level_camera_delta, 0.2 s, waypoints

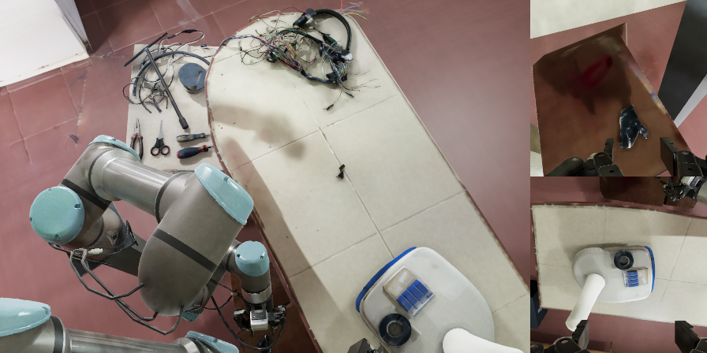R 195 715 -75, 42 87 25, -55 2 84, 87. L -8 1282 -18, 7 83 -55, -100 4 -7, 51. Camera 1149, 0 95 32, 100 0 0

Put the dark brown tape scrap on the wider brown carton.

R500500500500500500501 L499493504500500500501
